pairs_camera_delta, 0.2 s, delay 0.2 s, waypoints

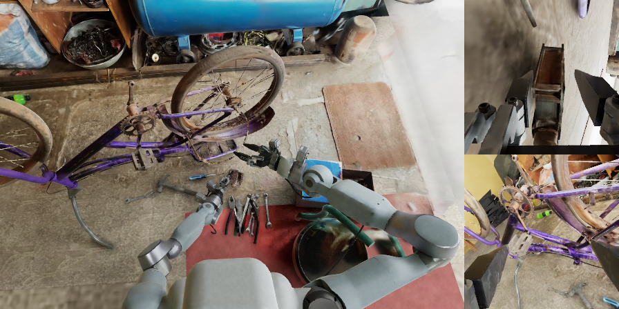R 29 -21 1098, -87 -35 35, 47 -39 79, 79. L -13 120 1601, 37 -52 77, 22 -76 -61, 40. Camera 1555, 0 -40 -92

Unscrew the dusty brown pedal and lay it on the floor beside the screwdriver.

R: position x=+0 y=+0 z=+0 rotation rx=-0.1 ry=+0.1 rz=+0.0 grip=+1 | L: position x=-15 y=+28 z=-19 rotation rx=+0.0 ry=+0.1 rz=+0.1 grip=+1
